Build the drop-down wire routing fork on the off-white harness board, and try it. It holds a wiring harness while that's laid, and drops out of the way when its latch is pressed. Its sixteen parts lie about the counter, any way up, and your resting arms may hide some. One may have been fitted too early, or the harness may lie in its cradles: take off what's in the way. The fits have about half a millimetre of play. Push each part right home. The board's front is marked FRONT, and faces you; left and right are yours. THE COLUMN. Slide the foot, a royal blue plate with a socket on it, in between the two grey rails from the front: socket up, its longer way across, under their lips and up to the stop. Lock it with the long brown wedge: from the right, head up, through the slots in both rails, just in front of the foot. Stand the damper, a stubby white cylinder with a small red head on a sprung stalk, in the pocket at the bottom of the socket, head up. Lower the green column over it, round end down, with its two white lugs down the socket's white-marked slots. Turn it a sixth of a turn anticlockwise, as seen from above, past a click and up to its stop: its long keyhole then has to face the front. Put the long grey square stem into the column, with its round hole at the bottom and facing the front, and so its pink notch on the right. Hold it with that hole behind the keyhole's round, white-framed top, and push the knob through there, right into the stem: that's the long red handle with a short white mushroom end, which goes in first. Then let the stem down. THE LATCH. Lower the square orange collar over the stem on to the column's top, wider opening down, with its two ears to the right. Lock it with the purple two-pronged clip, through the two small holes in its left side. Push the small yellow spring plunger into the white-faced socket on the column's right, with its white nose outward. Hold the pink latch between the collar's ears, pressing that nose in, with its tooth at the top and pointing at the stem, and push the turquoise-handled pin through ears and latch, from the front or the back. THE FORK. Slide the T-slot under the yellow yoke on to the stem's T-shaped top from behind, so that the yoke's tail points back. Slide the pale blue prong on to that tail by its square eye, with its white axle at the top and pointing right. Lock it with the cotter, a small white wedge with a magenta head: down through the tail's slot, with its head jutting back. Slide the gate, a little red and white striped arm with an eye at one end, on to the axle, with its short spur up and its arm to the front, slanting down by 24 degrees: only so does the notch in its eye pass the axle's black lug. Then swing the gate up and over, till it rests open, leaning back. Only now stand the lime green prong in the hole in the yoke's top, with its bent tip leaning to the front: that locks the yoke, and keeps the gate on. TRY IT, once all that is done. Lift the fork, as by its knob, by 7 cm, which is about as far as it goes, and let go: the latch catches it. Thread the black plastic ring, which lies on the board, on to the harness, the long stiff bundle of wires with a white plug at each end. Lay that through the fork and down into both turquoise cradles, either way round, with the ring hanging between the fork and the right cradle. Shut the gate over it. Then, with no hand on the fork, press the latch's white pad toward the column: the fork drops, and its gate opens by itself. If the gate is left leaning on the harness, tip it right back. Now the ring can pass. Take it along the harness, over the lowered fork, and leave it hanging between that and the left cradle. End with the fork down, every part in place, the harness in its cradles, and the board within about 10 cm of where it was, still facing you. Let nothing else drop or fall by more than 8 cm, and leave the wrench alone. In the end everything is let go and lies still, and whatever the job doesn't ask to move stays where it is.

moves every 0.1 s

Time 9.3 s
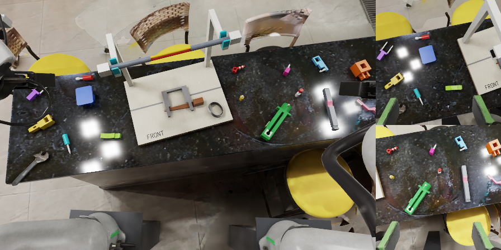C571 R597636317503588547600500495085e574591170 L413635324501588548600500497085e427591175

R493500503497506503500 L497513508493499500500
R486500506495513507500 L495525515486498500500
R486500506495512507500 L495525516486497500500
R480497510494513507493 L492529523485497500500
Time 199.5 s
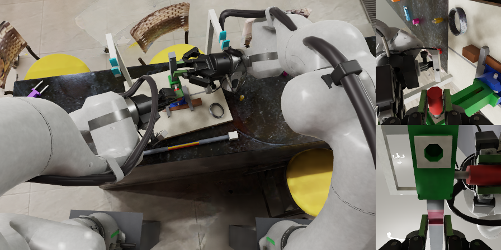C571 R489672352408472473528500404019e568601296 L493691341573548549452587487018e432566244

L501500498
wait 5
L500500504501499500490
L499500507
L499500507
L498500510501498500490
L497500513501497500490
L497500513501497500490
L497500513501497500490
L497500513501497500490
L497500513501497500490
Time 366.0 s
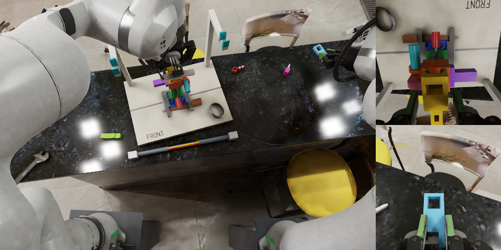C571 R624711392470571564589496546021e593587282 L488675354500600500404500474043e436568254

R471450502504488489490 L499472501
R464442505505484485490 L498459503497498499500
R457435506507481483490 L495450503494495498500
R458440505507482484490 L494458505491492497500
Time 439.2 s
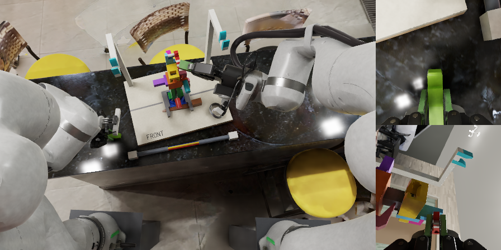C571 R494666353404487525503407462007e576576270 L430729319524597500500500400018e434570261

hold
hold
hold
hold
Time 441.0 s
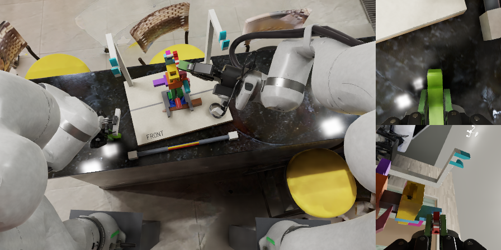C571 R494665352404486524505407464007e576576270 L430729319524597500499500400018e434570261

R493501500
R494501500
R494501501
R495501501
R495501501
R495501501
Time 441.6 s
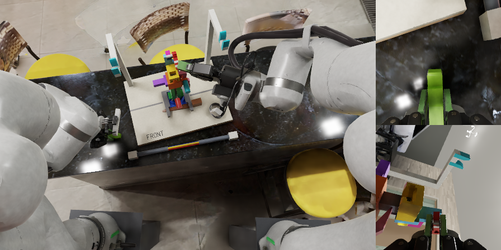C571 R493665352404486524505407464007e576576270 L430729319524597500499500400018e434570261

R496501501
R496501501
R497501501
R498501501
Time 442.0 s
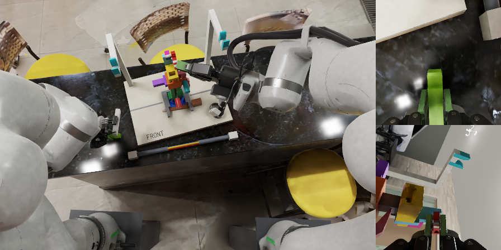C571 R492665352404485524505407464007e576577271 L430729319524597500499500400018e434570261

hold
hold
hold
hold
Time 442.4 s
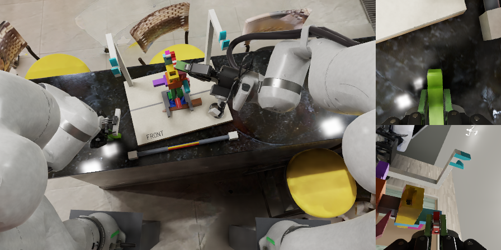C571 R492665352404485525505407465007e575577271 L430729319524597500499500400018e434570261

hold
hold
hold
hold
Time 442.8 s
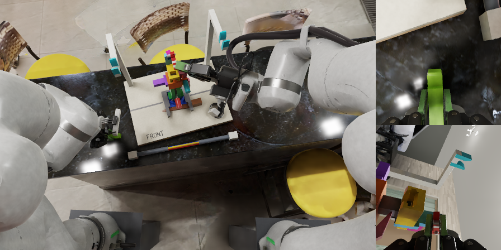C571 R491666352404486525505407464007e575577270 L430729319524597500499500400018e434570261

hold
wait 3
R504499500501500498493 L500486500
R506498500502500496493 L500471500
R507498500502499496493 L501468501e433489454
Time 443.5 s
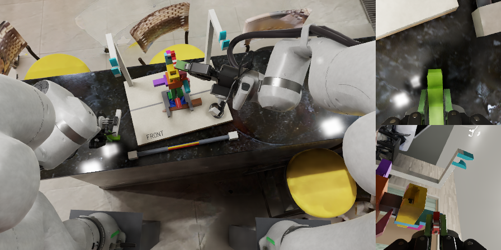C571 R492666353404488525502407463007e575576270 L429728317521598495496496400018e430569258

R506498499501499497493 L506455506503497497490e422490436
R505498497 L509445509506496495490
R505498497 L512439509506496494490
R504498497 L512449507505496494490
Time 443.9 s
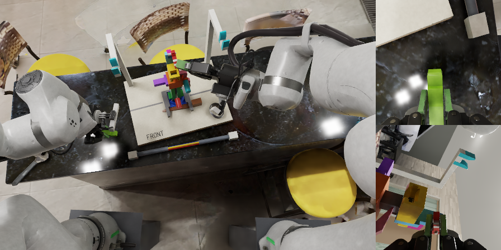C571 R492666353404489525501407462007e575576269 L430716318521598496495497400018e414567243

R504498497 L511450505504496495490
R505498498 L510451504503497495490
R504499498 L510448503503498496490
R503499499 L507457504503498497490
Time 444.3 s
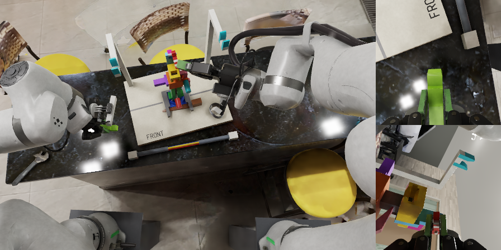C571 R493665353403490524500408462007e575575269 L434704319526597498495500400018e407568229

R502499499 L506454505503499497490
R502499499 L505451506502499497490
R502499499 L506446507502499497490
R502499499 L503456507502498498490
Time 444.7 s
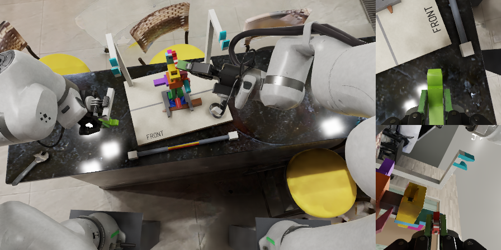C571 R493665353403490524500407462007e575575268 L437692319530595500493502400018e403570218

R502499499 L503455506502498498490
R502499499 L504454505502499498490
L505449506502499498490
L503457506
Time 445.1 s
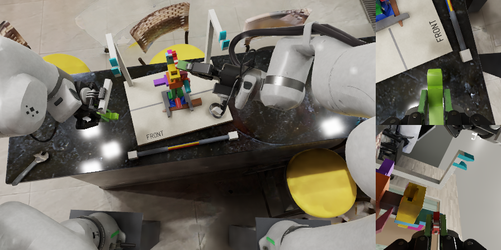C571 R493665352403490524500407463007e575575268 L440681320533595501491504400018e400573211

L505456507502498497490
L508454507502499496490
L512449508501499495490
L511457507501498496490
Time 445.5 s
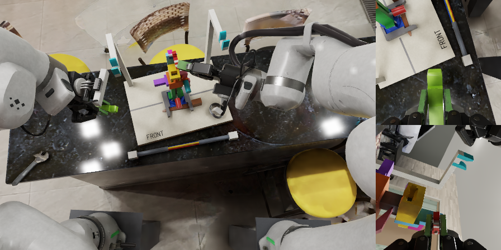C571 R493665352403490524501407463007e575575268 L443670322536593503490507401018e398576207

L515458508501498496490
L519457508502499495490
L523453510502499494490
L517462508501499495490
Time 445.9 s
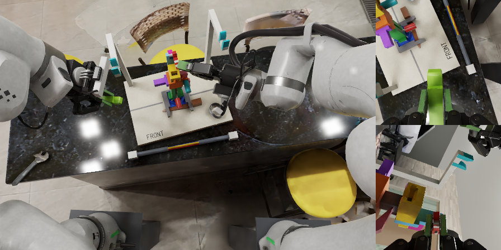C571 R493665352403490524501407463007e576575268 L449660323540592505489510401018e397577205

L521464510502499494490
L525465512502498493490
L531462515503498492490
L523469513503498494490
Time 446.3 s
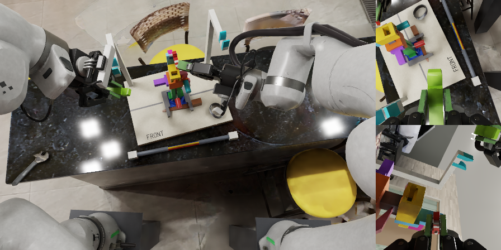C571 R493665352403490524501407463007e576575268 L456652325546589506487514402018e395577207

L524472521505497493490
L526474528506496492490
L526476530506495492490
L525481538507495492490
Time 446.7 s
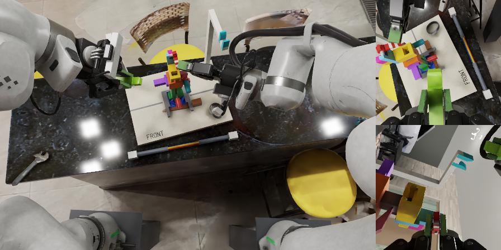C571 R493665352403490524501407463007e576575268 L465646330552585512489520403018e393577209

L521486544508495492490
L517490545508495493490
L510493538506496495490
L506494535506496495490
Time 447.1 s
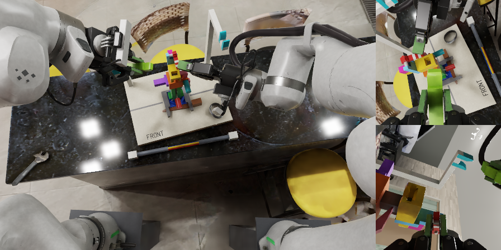C571 R493665352403490524501407463007e576575268 L471644338556580519493527404018e394575215

L504493533507496495490
L503493531507496495490
L502494528506496495490
L502494525505496496490
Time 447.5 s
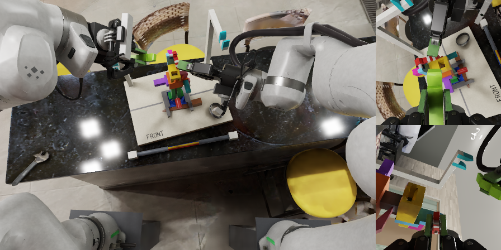C571 R493665352403490524501407463007e576575268 L472644344558577525497533406018e394574218

L501495523505496496490
L501495522505496496490
L501495521505497496490
L500496519505497496490
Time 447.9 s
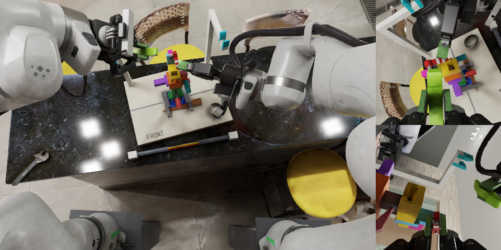C571 R493665352403490524501407463007e576575268 L473643348560575529499537407018e394573220

L499497516504497497490
L498497513503498498490
L497497511502498498490
L497496510502498498490
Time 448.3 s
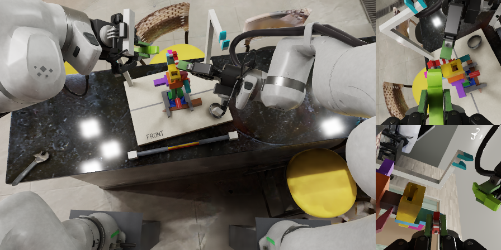C571 R493665352404490524501407463007e576575268 L474644349560574530500538408018e394573221

L497496510501498498490
L497496510501498498490
L498496508
L498496506
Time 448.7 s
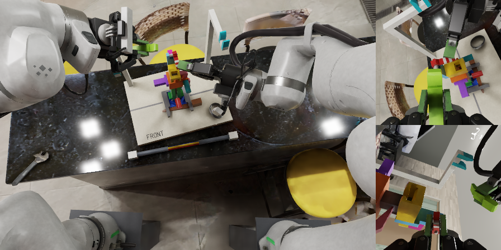C571 R493665352404490524501407463007e576575268 L473643351561573532502539408018e393573222

L499496504
L500497503
L500498502
hold
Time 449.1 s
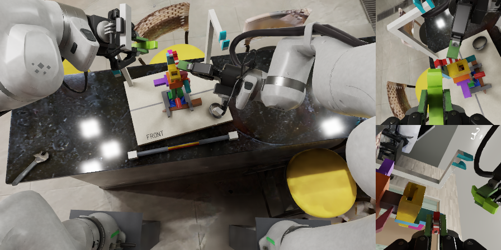C571 R493665352404490524501407463007e576575268 L473642352561572532502539408018e393573223

hold
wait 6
R499500500501500503493
R498500500500501505493
R498501500500501508493
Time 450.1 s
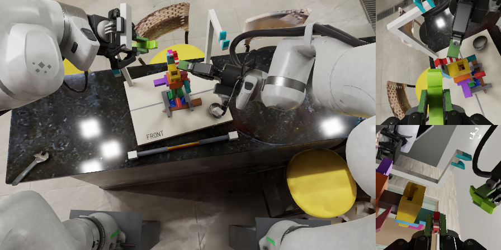C571 R494665352404488524502407462007e576576269 L473642352561572532502539408018e393573223

R498503500500501510493
R495503500500501509493
R491503501500501506493
R491503501500501504493
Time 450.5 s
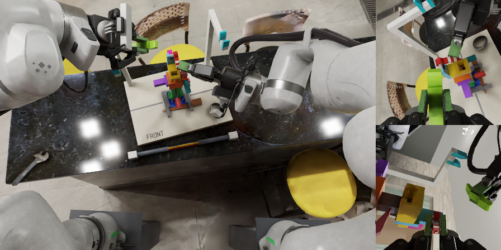C571 R494665352405482525507408462007e576577272 L473642352561572532502539408018e393573223

R488502500
R485502499
R485503499
R486505498
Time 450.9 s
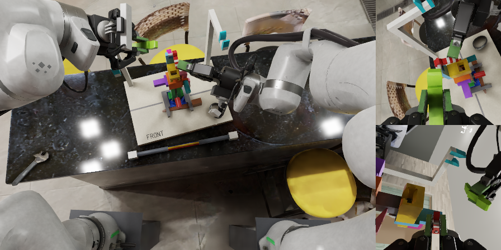C571 R493664352405481525508408461007e576577272 L473643352561572532502539408018e393573223

R487506498
R488506499
R488507499
R488507498
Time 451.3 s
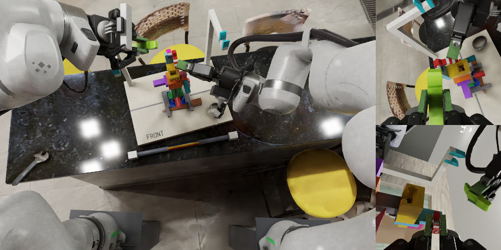C571 R492664352405480525509408461007e576577272 L473643352561572532502539408018e393573223

R489507499
R491507499
R493507499
R495507499
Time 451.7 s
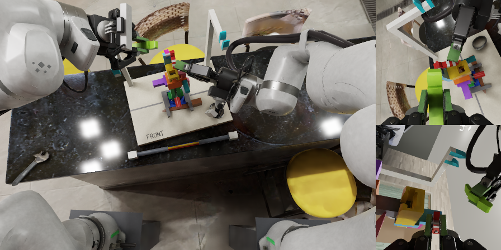C571 R491664352406479526510408462007e576578273 L473642352561572532502539408018e393573223

R495506499
R495505499
R496504498
R496504498
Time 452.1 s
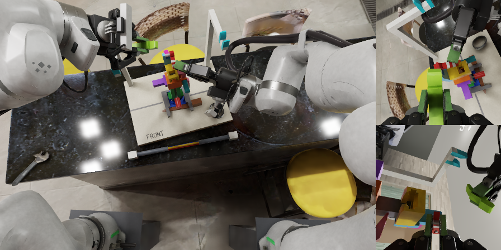C571 R491665352406479526510408462007e576578273 L473643352561573532502539408018e393573223

R496503498
R497503498
R497503498
R497503498
R497503498
R497503498
R497503498
R497503498
R498503498
R498503498
R498503498
R501502499499498497493
R505501501500497496493
R505501501500497496493
R508500502499496495493
R510500503498497495493
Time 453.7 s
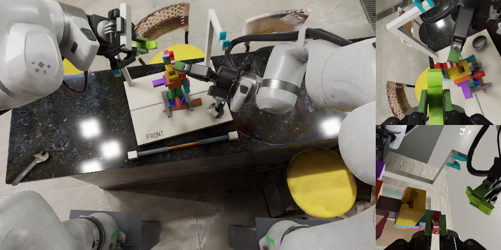C571 R491665352405481523509408461007e576578273 L473643352561573532502539408018e393573223

R512499504498497495493
R514497505498497494493
R516496506498497494493
R518494507498498494493
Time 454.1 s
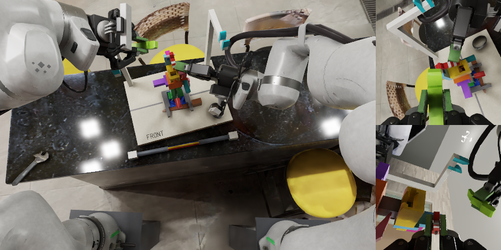C571 R491666352403484519507408461007e576578273 L473643352561573532502539408018e393573223

R517494507498499495493
R517494506498501496493
R515495505498501497493
R515495505498501497493
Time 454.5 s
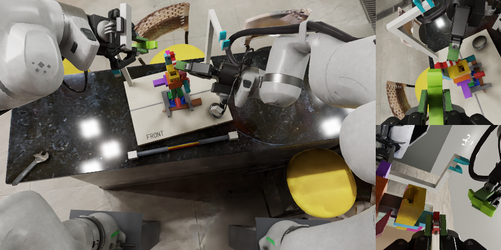C571 R492666352403485518507408461007e576578273 L473643352561573532502539408018e393573223

R515495505498501497493
R515495505498502498493
R514495505498502498493
R510495503
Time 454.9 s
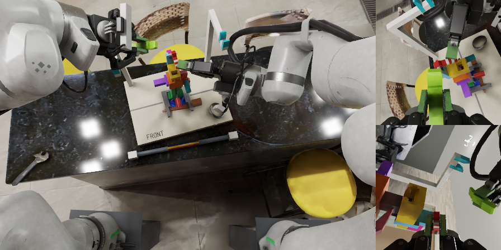C571 R493666353402488518505407462007e576578272 L473643352561573532502539408018e393573223

R510495503
R510495502
R509495502
R509495503
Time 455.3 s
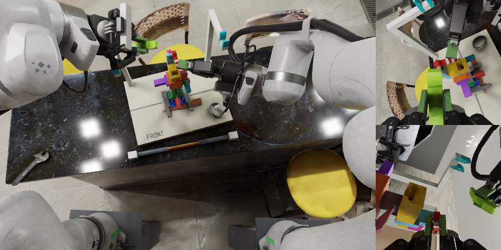C571 R493665353402489518504407463007e576577271 L473642352561573532502539408018e393573223

R509495503
R509495503
R509495503
R509495503
R509495503
R509495503
R509495503
R507496502500502503493
R505497501500502504493
R503498501500503506493
R501498500500503507493
R499499500500503508493
R498500499501503509493
R495500499501503508493
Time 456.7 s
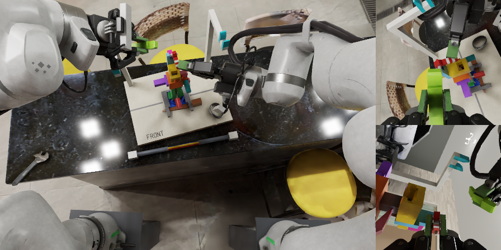C571 R493665353403487519505407464007e576577272 L473642352561573532502539408018e393573223

R492500499502502508493
R490500498502502506493
R487500497502502506493
R487500497502501506493
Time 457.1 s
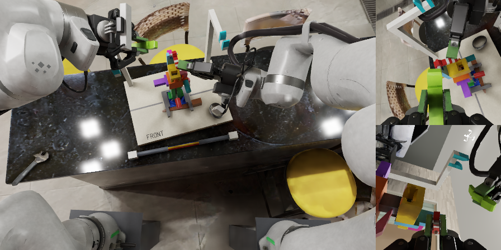C571 R493665353403486520507407465007e576578272 L473642352561573532502539408018e393573223

R488500497503501505493
R489500497503501505493
R489500498503501505493
R489500497503501505493
R489500497503501505493
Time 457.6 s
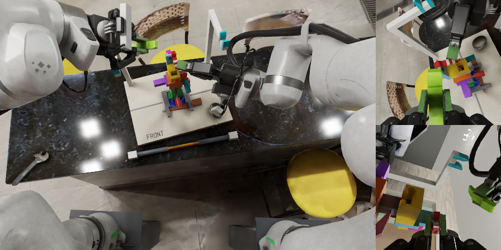C571 R492665352403484521507407464007e576578272 L473642352561573532502539408018e393573223

R491500498502500505493
R493500499501500503493
R496500499
R496499500
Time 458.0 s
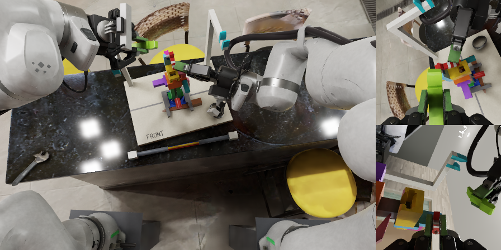C571 R491666352404481521510408463007e576579274 L473642352561573532502539408018e393573223

R497499500
R498499500
R498499500
R498499500
R498500500
R498500500
R498500500
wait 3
R502499501500499499493
R506499502501498498493
R507499502
R510499503
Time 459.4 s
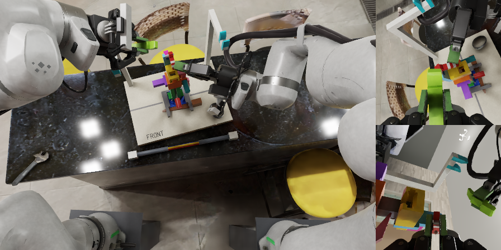C571 R491666352404482520510408462007e576579274 L473643352561573532502539408018e393573223

R512499503500499499493
R514499504500499499493
R516499505500499498493
R518499506
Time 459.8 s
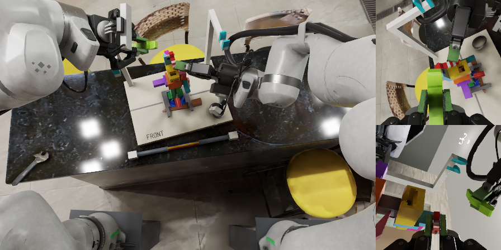C571 R491665352403483517509409460007e577579274 L473643352561573532502539408018e393573223

R519500506500500498493
R517500505
R515500505
R514500504
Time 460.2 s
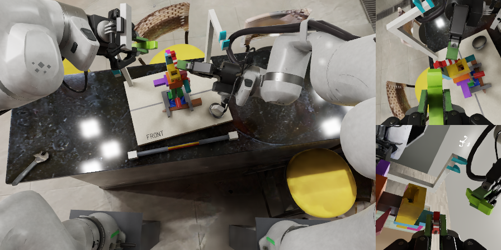C571 R492665353403484516509409460007e577579274 L473643352561573532502539408018e393573223

R514500504
R514500504
R514500504
R512500503
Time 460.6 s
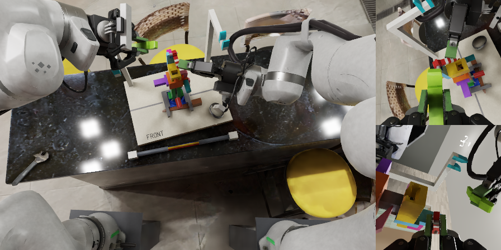C571 R493665353403484516508409460007e577579274 L473642352561573532502539408018e393573223

R510499502
R509500502
R509500502
R509500502
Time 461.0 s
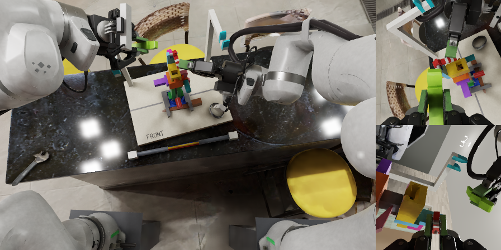C571 R494665353403484516508408461007e577579274 L473642352561573532502539408018e393573223

R509500502
R509500502
R508500502
R508499502
R508499502
R508499502
R508500502
R508499502
R507500501499502501493
R505500501499503502493
R503500500499503503493
R501500500499504504493
R499500499498504506493
R498500499498504506493
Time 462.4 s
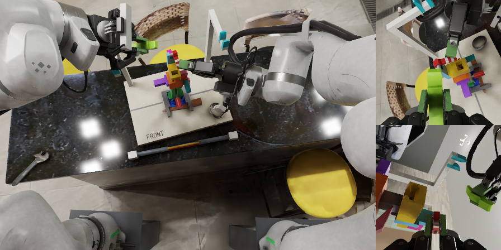C571 R494665353403483517509408462007e577579274 L473643352561573532502539408018e393573223

R495500498499504506493
R492500498499503505493
R489500497500503504493
R486500496500502503493
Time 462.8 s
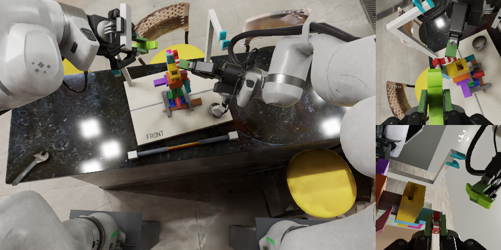C571 R494665353403482519510408463007e577579275 L473643352561573532502539408018e393573223

R486500495501502503493
R487500495501502503493
R488500496501502503493
R489500496501502503493
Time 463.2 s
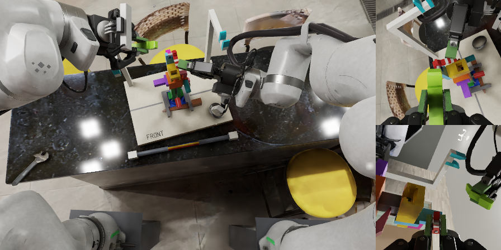C571 R493665353404481519511408463007e577579275 L473643352561573532502539408018e393573223

R489500496501501502493
R489500496501501502493
R490500496
R493501496
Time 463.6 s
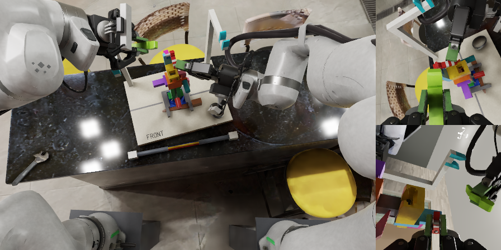C571 R491665353404480520511408463007e576579275 L473643352561573532502539408018e393573223

R496501497
R497501497
R497500497
R497500497
